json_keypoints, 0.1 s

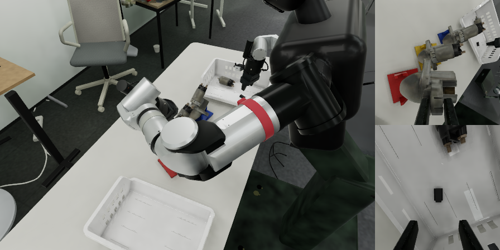R 216 -404 98, 8 -3 -100, -39 -92 0, 55. L 392 157 273, -2 -60 -80, -52 -68 52, 17. Camera 41 691 913, 31 -61 -73, -89 -45 0
{"right": {"points": [206.9, -400.2, 217.8, 230.7, -369.5, 98.3, 201.5, -438.3, 98.2]}, "left": {"points": [393.9, 228.8, 369.5, 382.5, 144.7, 282.7, 401.5, 169.6, 263.8]}}

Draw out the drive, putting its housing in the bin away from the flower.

{"right": {"points": [206.8, -400.1, 217.7, 230.6, -369.4, 98.2, 201.4, -438.2, 98.0]}, "left": {"points": [394.4, 194.4, 431.5, 392.4, 130.2, 329.6, 405.1, 144.4, 322.5]}}
